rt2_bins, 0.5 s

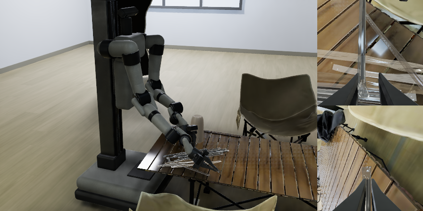R 618 -315 68, 88 -4 -48, -45 -43 -78, 7. L 462 -162 62, 49 -51 -71, -71 -70 1, 26. Base. Camera 865 -1675 875, -34 88 -34, 93 36 0

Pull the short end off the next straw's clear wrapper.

0 128 127 128 128 128 128 250 137 126 130 129 127 130 254 128 128 128
